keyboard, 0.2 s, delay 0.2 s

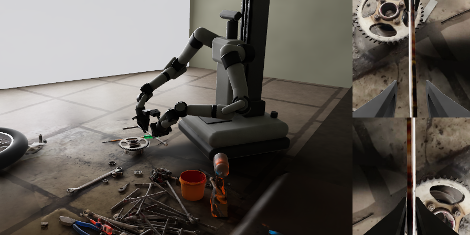R -170 755 1846, 25 87 -43, -87 0 -50, 10. L -104 733 1727, -32 76 56, 87 0 49, 34. Camera 887, 0 34 94, 100 0 0

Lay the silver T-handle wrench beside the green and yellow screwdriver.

R> a18 w35 i1 e5 x10 L> a16 r8 s27 q4 z8
